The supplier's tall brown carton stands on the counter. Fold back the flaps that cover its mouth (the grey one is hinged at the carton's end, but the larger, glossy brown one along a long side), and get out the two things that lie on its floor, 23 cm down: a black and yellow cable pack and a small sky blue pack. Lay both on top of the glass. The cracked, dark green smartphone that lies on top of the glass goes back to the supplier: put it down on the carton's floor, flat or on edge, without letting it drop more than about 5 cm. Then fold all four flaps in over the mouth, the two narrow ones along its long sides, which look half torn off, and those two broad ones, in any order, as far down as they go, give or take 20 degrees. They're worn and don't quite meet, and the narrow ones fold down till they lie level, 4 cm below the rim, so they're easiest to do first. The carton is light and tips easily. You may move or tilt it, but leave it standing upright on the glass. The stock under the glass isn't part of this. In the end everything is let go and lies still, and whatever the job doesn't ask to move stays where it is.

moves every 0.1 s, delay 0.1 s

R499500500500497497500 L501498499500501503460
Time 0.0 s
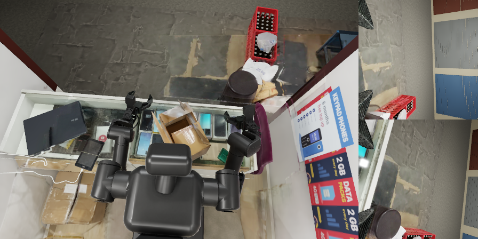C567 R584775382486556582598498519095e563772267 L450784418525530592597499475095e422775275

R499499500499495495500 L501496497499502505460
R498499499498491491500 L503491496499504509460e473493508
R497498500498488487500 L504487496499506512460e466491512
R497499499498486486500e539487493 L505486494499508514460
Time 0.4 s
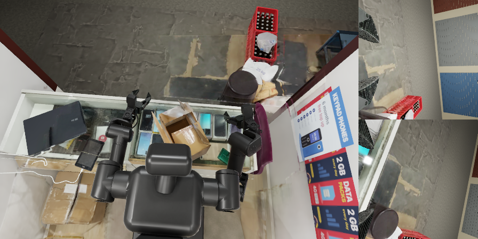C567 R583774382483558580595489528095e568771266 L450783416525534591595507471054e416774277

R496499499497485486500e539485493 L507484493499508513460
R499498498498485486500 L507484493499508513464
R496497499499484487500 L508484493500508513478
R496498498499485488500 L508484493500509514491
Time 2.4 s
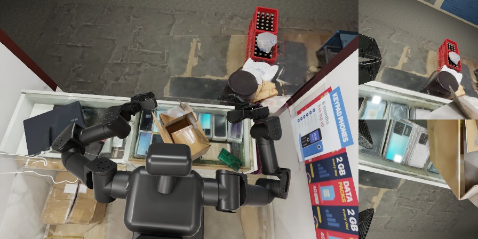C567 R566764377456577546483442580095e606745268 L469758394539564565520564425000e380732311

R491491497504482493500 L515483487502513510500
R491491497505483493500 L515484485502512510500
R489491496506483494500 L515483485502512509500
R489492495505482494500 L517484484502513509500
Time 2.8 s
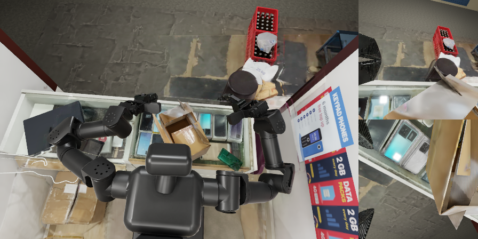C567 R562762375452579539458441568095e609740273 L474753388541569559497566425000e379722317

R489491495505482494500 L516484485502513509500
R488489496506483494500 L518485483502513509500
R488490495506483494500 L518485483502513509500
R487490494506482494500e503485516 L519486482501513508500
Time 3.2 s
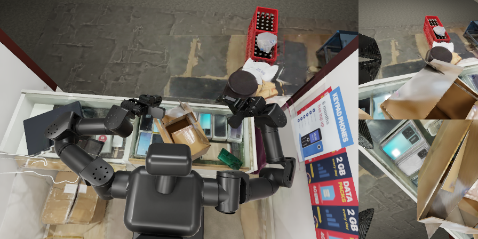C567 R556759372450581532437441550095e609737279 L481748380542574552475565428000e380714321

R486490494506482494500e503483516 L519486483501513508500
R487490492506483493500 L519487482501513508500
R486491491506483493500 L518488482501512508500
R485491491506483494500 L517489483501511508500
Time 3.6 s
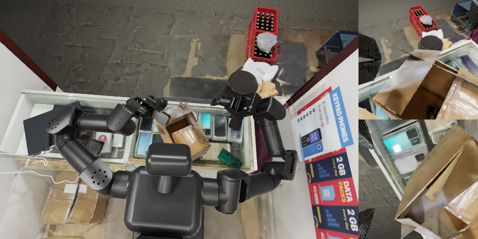C567 R551756368450583525421445527095e610732285 L488743372542579545455561435000e384707326

R484492491506484494500e502483514 L516490484501510508500
R484492490505485493500e504480512 L516492484500509508500
R488493488505485492500 L516493484500509508500
R486493487505485492500 L516495483500510508500
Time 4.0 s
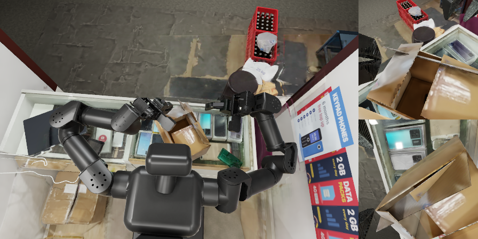C567 R544754364453586519412452504095e610727291 L494740364539584539439555442000e391701331

R484495485505485492500 L516497482499510508500
R484496483505485491500e502480511 L515500481498509509500
R485498482504485490500e503476510 L514502482499508509500
R491499482504487489500 L511504484499507508500
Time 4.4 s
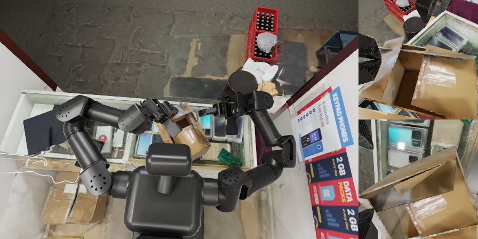C567 R538753357460591515409463483095e609723296 L500740357533589532426545450000e399696336

R490500482503489490500 L508505486498506508500
R490502483502490491500 L506507489498505507500
R491504484502491492500e501483507 L505508491499504506500
R495502490501495496500e504480502 L502505494499502504500
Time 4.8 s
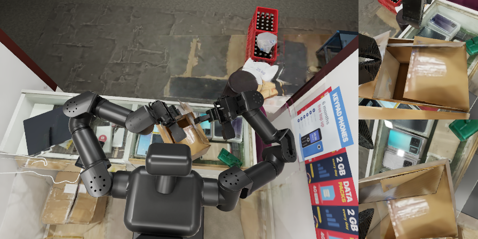C567 R534754349471595512408476468095e608718299 L503742351526593528418536456000e406692339

R501501493502496495500 L501505496499502504500
R501503493502496495500 L500507496499502504500e505491501
R498504491501496495500 L500508495499502504500e504491500
R498503493500497496500e502484502 L500505497500502503500
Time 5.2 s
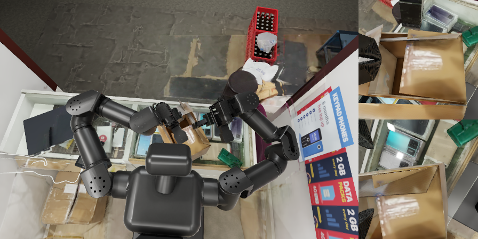C567 R533755346477597512409483462095e609713300 L503745349521594526415531458000e409690340

R497502493500497497500e503481502 L500504497499502502500
R502500497502498496500 L500504498499501502500
R500501496501498497500 L500505498499501502500
R500503495500498497500 L500505497499501503500
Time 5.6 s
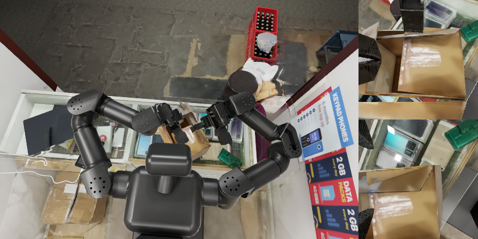C567 R533756343481598511410487458095e609709301 L503747348519595525413528459000e410689340

R499502495500498498500e501488501 L500504498e504493500
R499500497e502487500 L500502499e501493499
R502498501
hold
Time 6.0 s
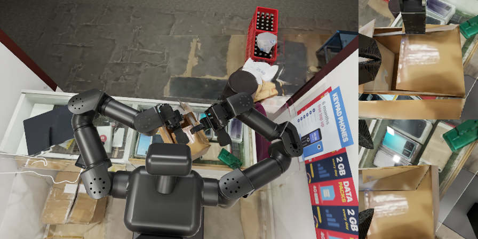C567 R532757342483598510411489456095e609706301 L503748347517596524412526460000e411688340

hold
hold
R500513501 L500506503
R501527502 L499512507
R502531500 L498514508
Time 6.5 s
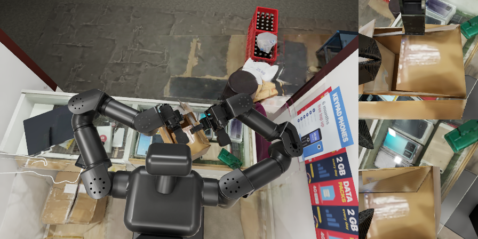C567 R532760343483598512411490456095e609707301 L503749348517595524412526460000e411688340

R503528501 L498513507
R515514508 L498515508
R526501513 L498517511
R531494517 L497517511
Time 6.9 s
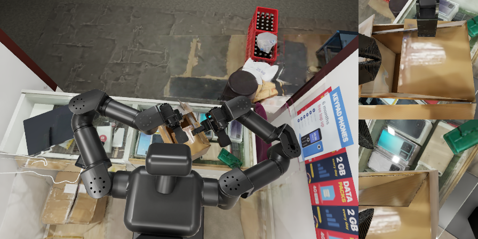C567 R536769344483598510411489455095e610711299 L503754351517595524412526460000e410690340

R529493517 L493505516501500501500
R528493516 L490493521503500502500
R529493517 L488481525506500502500
R530492518501500499500 L488476525507500503500
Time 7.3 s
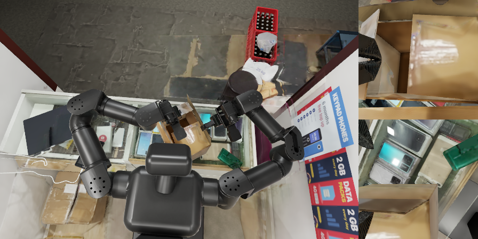C567 R548767350483598510411489456095e611708298 L500755358516595527411525461000e407690339

R524482515500500498500 L486478527507499503500
R518472512499500496500 L485481530506499502500
R511478509500500497500 L481487531
R505488506 L479490532
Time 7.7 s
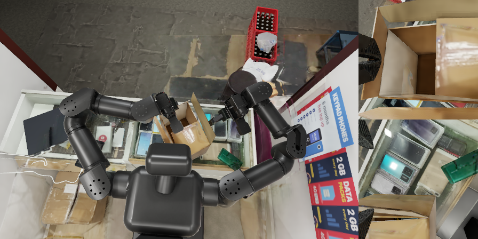C567 R557760354486599509411492456095e611704299 L495747368513593534410525464000e403686337

R502496502 L485494523
R501498501e500491500 L501499502494501497500
Re500491500 L514503486489504495500
R502498501 L519505483487505494500
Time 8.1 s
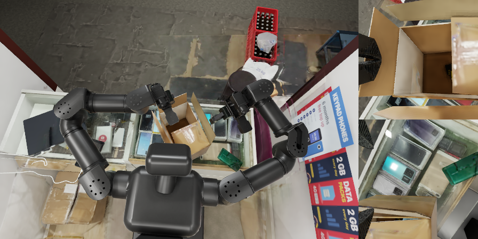C567 R558758355486599509411492456095e611701300 L492746373515594529410525463000e400687335

L521506482486505493500
L520507485486504493500
L518508487487504494500
L518509489487504494500
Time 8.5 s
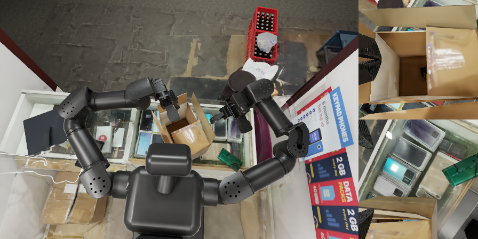C567 R558758355487599510411493456095e611700300 L500748366524597509410526465000e402691337

L518509490487504494500
L516509491487504495500
L515508492489504495500e511520506
L512507494491503496500e509518505
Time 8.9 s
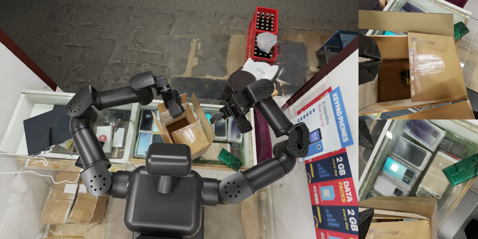C567 R558758355487599510411492456095e611700300 L507751361531594490410526466000e405696339

L508505496494502497500
L506504497495501498500
L506504496495501498500
L506504496495502498500
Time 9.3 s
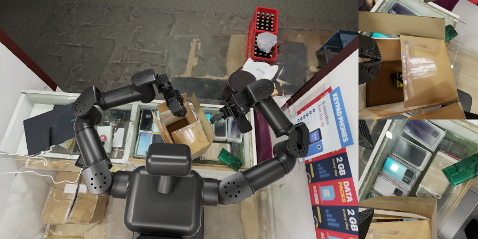C567 R558758355487599510411492456095e611700300 L510753359535592480410527466000e408701340

L505503497496502498500
L505503497496501498500
L505503497496501498500
Re500494500 L505503497496501499500
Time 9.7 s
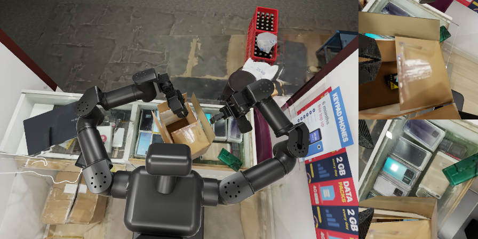C567 R558758355487599510411492456095e611699300 L512754358536589474410527466000e410703341

Re500494500 L503502498
R501498501 L501501499
hold
hold
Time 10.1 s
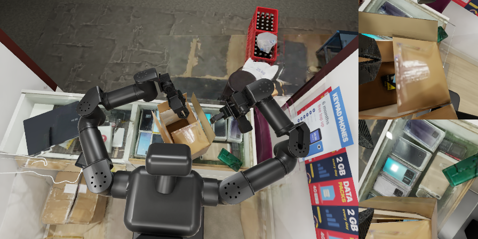C567 R558758355487599510411493456095e611698299 L513755357537589472410526466000e411704341

hold
hold
hold
hold
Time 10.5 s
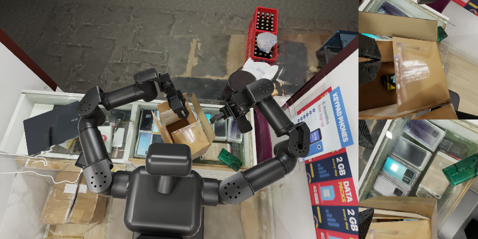C567 R558758355487599510411492456095e611698299 L513755357537589472410526466000e411705341

R501500500500500499488 L507512499498501499500
R501500500500500499488 L513523497495502499500
R500499500500500500489 L514531492493502499500
R499500500500500500494 L514532489493502498500
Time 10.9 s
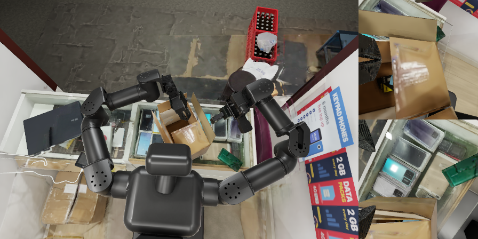C567 R559758355488599510411493456086e611698299 L517760356537587467409526466000e414708342

R500500500 L514532487493502497500
L515533485493501497500
L511525489495501498500
L507499491
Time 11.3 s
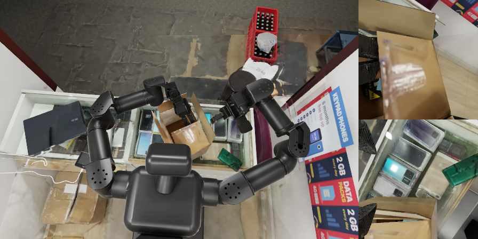C567 R558758355488599510411493456082e611698299 L522772351540582458410527466000e419715342

L507476494
L506465492
L504465491e497490501
L499466488e493491500
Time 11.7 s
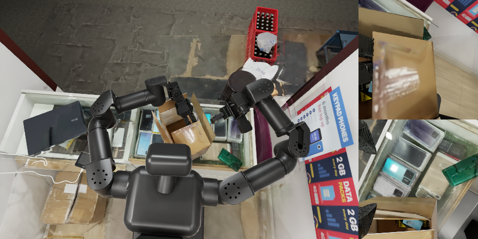C567 R559758355488599510411493456082e611698299 L525764347540581456410526466000e420713342

L497466486
L495467486
L490470485503500500500
L486473484503499501500
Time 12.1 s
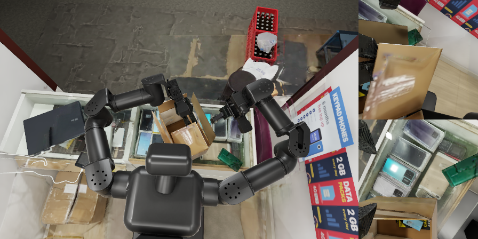C567 R559758355488599510411493456082e611698299 L523751342540581457410526466000e416709342

Re500494499 L483475483504499501500
Re500494499 L482476482505500502500
R501498501 L478480482505500502500
L474484482505499502500
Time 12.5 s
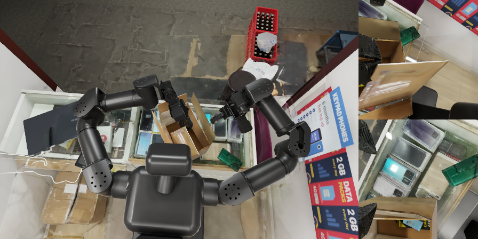C567 R559758355488599510411493455082e611697299 L516742335538584461410526466000e408703340

L471489483505499502500
L470490483506500502500e474495486
L469494484507500503500e474496485
L469497484509500503500
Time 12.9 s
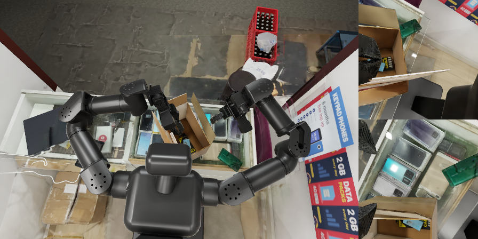C567 R558758355488599510411493456082e611696299 L504737328536587467409525467000e397699335

R491499496499500499500 L472500486509500503500
R482498492498499498500 L475500489509500503500
R473497487497498497500 L481499507506499502500
R469496485496498496500 L485496524504499500500
